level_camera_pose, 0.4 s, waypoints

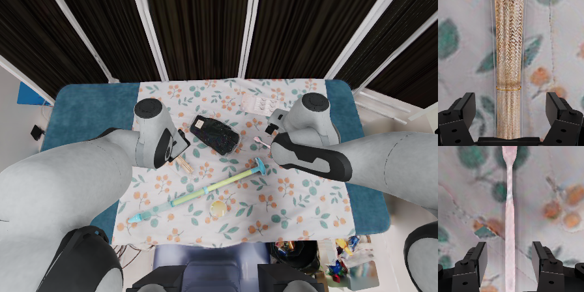R 259 801 309, 0 100 0, 56 0 83, 40. L -170 797 285, 0 100 0, -71 0 -71, 61. Camera 859, 2 93 36, 100 -2 0
R565700327500600500556500583040 L458699321500600500429500429061

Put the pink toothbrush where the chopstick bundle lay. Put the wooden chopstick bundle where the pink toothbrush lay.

R565708327 L458707322500600500429500429062
